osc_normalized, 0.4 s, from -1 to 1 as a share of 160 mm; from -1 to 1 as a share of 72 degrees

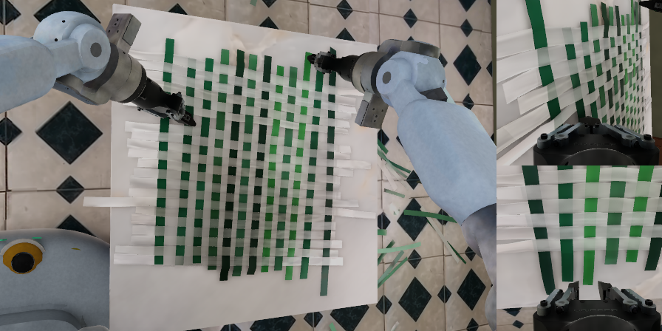R 540 -566 32, 34 -4 -94, 10 100 0, 27. L 400 -302 9, -27 -78 -57, -18 -54 82, 0. Camera 306 -20 849, 1 -43 -90, -1 -90 43

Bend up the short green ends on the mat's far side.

[0.045, -0.011, -0.112, 0.000, 0.000, 0.009, 0.48, 0.003, 0.011, -0.020, 0.001, 0.001, -0.002, 1.00]
